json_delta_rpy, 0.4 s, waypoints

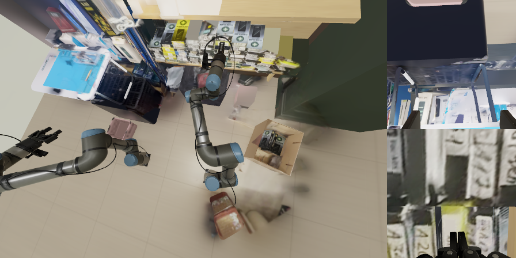R 895 -263 619, 99 0 -12, 12 0 99, 4. L 155 755 577, 83 1 -56, 1 100 3, 87. Camera 244 -306 1184, 17 17 -97, 23 -97 -13

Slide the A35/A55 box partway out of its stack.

{"right": {"position": {"x": 0.2, "y": 0.0, "z": 1.9}, "grip": 0.04}}
